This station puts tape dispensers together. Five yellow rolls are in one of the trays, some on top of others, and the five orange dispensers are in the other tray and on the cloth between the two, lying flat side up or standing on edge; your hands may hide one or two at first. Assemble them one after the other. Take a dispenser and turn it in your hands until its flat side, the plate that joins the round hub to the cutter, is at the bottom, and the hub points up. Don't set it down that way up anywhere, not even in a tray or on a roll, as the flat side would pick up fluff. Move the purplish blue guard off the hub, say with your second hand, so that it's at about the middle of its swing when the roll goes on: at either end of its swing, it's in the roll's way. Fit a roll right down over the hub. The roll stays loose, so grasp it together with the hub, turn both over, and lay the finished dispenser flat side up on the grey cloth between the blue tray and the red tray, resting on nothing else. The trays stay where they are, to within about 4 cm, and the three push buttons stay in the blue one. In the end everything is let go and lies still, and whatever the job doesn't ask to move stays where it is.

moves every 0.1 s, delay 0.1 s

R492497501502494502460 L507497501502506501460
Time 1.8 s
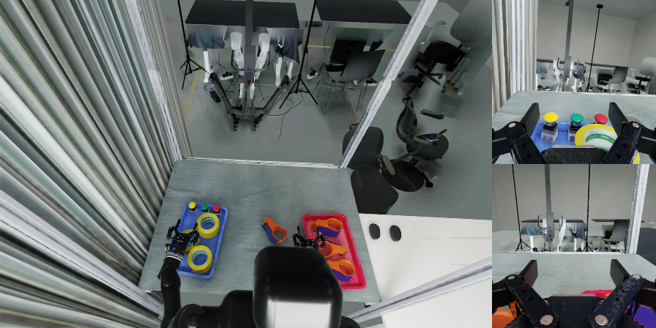C552 R582782380504498600600500496089e576778260 L437778383523491597403510523088e441769270

R484494501505489503460 L515494503503513502460
R470488500508479504460 L527490503504524507467
R457484499511469506461e541495516 L537486502505533510486e453473528
R455485494511465503473e547492523 L535490496501534515500e437455530
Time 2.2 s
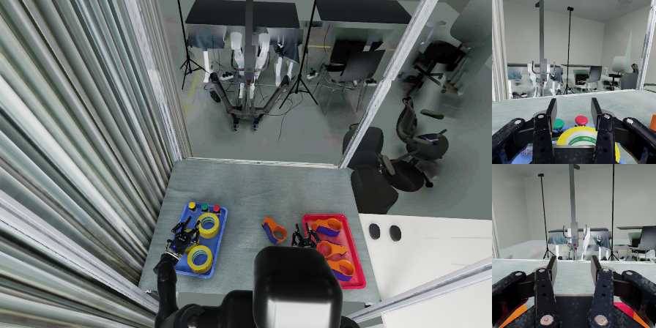C552 R567777379468483593594506533026e585776265 L451773382560488579420499560044e428760278

R453488488509463498488 L533496489498534521500
R456491483507463495500 L524506483493530527500
R458494479506463492500 L517511480489526531500e458440526
R462501475505464486500e538476540 L505515477485517532500
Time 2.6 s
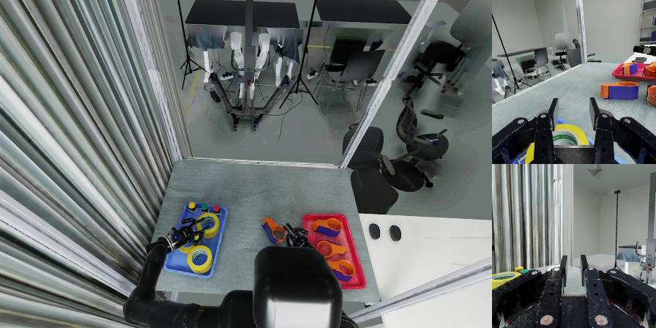C552 R549774372427479565567497574019e600771275 L462777375584519550452485586043e412743287

R465505473504466482500e540469545 L494518477483510534500
R473513472502468477500 L485519474480501532500
R477518472501470474500 L478518474478494531500
R487522475500475470500 L474517471477488527500e487470496
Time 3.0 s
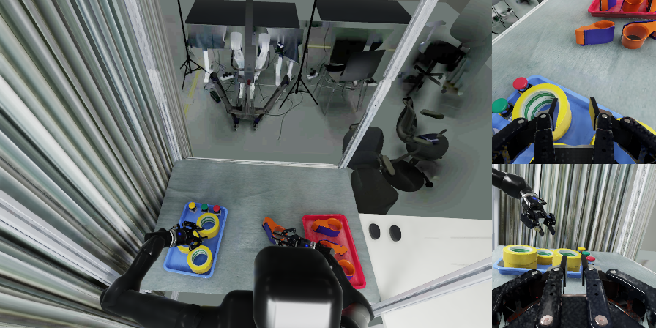C552 R535779360403505523522483596019e613757292 L455786365563569535460490591043e402727289

R493525478500479466500 L473514471477483523500e491475497
R500526483499484464500 L478509477483486516500
R506525487499488463500e502451539 L488504485490490509500
R513522492499494462500 L494502492495495504500
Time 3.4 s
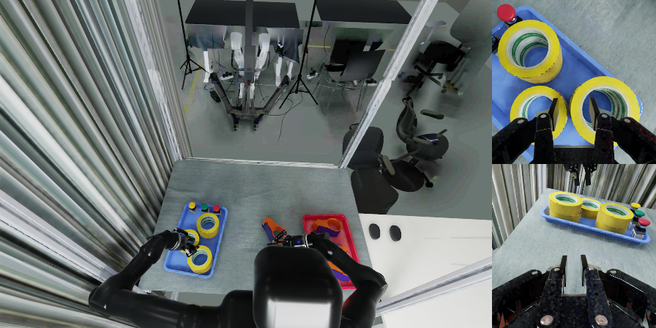C552 R535794351421561498488488599019e619738309 L446791356535590525442500582043e399720288

R518520496499499461500 L499500497
R520515498499504464500
R520511500499508467500e488474521
R515506500499507477500e489478518
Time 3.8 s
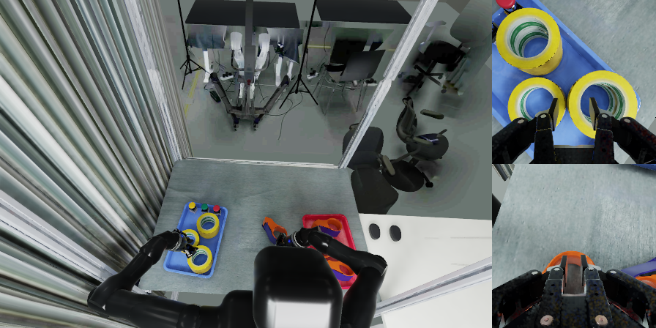C552 R544801350461592498494499600019e617728317 L446791356535591525442500581043e399719288

R511502501500504484500
R505500501501503492500
hold
hold
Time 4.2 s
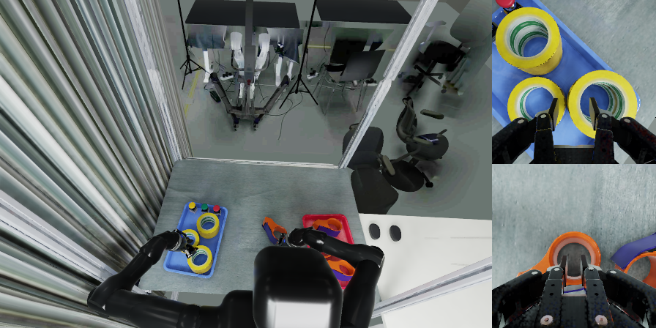C552 R546801350470595500497499600019e615725320 L446791355535591525442500581043e399719288

hold
hold
R499510500 L500509500
R497520500 L500519500
R494528498 L500528499
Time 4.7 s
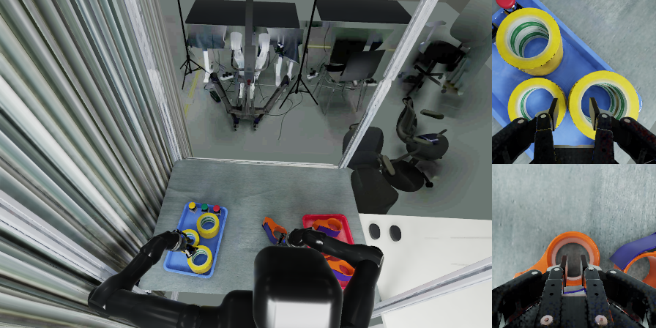C552 R546805351471596500497499600019e614726320 L446794356535590525442499582043e400721289

R492530498 L501532498
R493524497 L501526498
R494518497 L501519497
R497509498499499500540e493499504 L500511498499500500460
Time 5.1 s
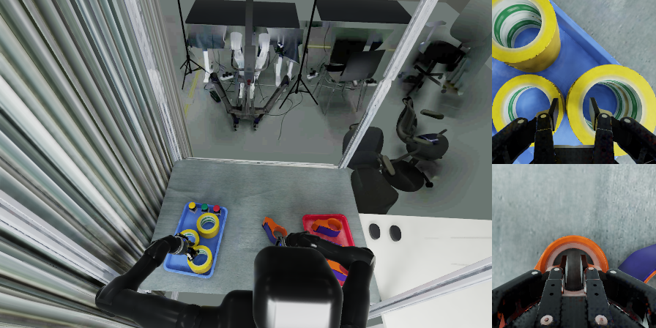C552 R543814351471596500497499600019e610731321 L446803356535590525442500582043e402726290

R499504498499499500540e496495505 L500506498499500500460
R500500502500500500540 L500502499500500500471
R499499501500500501540 L499501499500500500479
R499491501500500500540 L499493499499500500479
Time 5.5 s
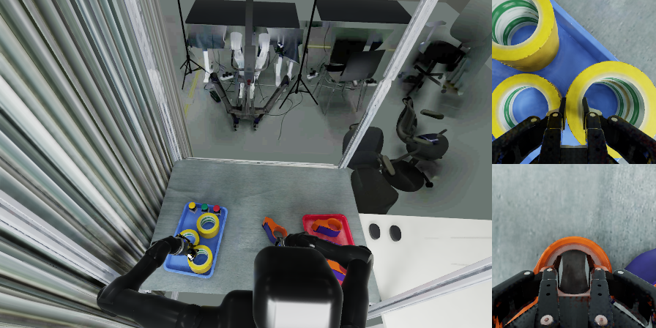C552 R543815350471596499496500600032e609729322 L446804355535590524442501582022e402726289

R500483500500500500540 L499485499499500500479
R500470502501500501540 L500470502
R500461502501501501540 L499460503
R499474504501500501540e505482504 L498474505
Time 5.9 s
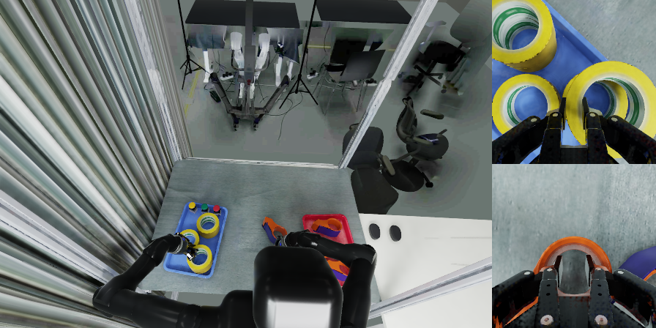C552 R543804350470595499496500600032e611726322 L446793355536591523443502582022e400722289

R499491503501500500540e500491503 L498491504
R501499501500500499540
R499499500500500500540
R499499500500500501540
